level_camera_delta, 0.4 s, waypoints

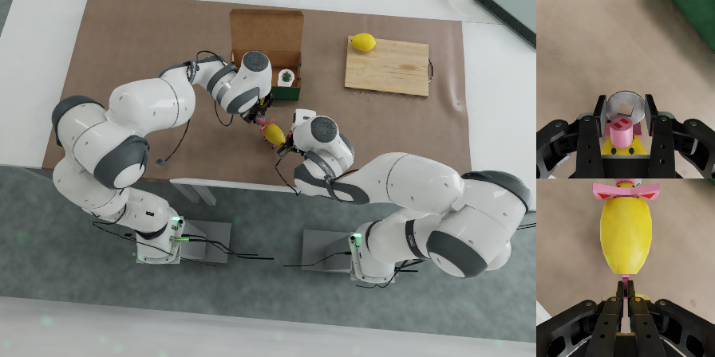R 76 1105 420, -22 95 23, 73 0 68, 7. L -27 1116 537, 0 100 0, 75 0 67, 42. Camera 1182, 1 97 26, 100 -1 0

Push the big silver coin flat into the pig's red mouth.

R500500500500500500493 L506500491500499501460
